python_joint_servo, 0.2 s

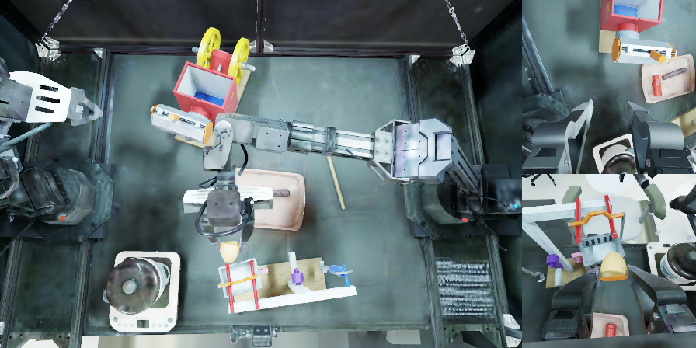R joints -8 41 -45 59 98 -92, -117 66 233, -85 -2 -53, -2 100 0, 33. L joints 31 -41 19 -2 94 135, 100 301 336, 12 -29 -95, -27 -93 25, 33. Camera -122 33 850, 22 -4 -97, -1 -100 4
right.servo_j([-0.141, 0.721, -0.786, 1.023, 1.718, -1.604])
right.gripper.move(0.033)
left.servo_j([0.547, -0.724, 0.330, -0.037, 1.644, 2.349])
left.gripper.move(0.033)

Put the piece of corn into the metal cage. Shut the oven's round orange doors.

right.servo_j([-0.107, 0.675, -0.694, 1.017, 1.663, -1.631])
right.gripper.move(0.000)
left.gripper.move(0.034)
